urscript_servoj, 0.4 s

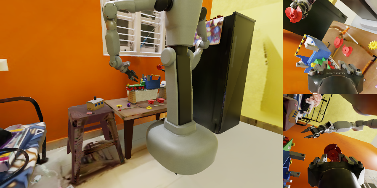R joints -45 44 -71 78 -69 -18 70, 220 -16 387, 29 93 23, -35 -11 93, 36. L joints 13 -23 95 -82 37 -31 -27, 283 222 265, 11 -80 -59, -51 47 -73, 34. Camera -814 885 450, 81 -53 -25, -54 -84 1
servoj([-0.7848, 0.7596, -1.2423, 1.3654, -1.2017, -0.3208, 1.2134]) # right
rq_move(164) # right
servoj([0.2210, -0.4029, 1.6556, -1.4372, 0.6538, -0.5368, -0.4729]) # left
rq_move(169) # left

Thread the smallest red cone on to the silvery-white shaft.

rq_move(255) # right
servoj([0.3338, -0.4673, 1.6025, -1.2617, 0.2845, -0.4318, -0.2035]) # left
rq_move(168) # left
